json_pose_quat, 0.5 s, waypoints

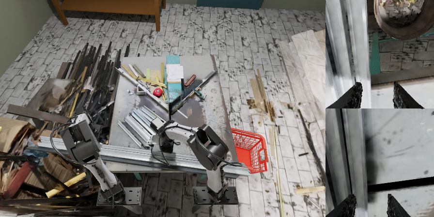R 240 -4 56, 2 2 -100, 98 -18 1, 33. L 302 395 58, 4 0 -100, 98 -17 4, 33. Camera -145 0 1046, 55 2 -83, 0 -100 -2
{"right": {"position": [0.240, -0.004, 0.056], "rotation": [0.002, -0.767, -0.642, -0.012], "gripper": 0.033}, "left": {"position": [0.302, 0.395, 0.058], "rotation": [0.012, 0.764, 0.645, 0.016], "gripper": 0.033}}

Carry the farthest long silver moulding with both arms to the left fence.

{"right": {"position": [0.233, -0.008, 0.038], "rotation": [0.000, -0.759, -0.651, 0.006], "gripper": 0.032}, "left": {"position": [0.292, 0.395, 0.039], "rotation": [0.004, 0.757, 0.653, -0.002], "gripper": 0.032}}
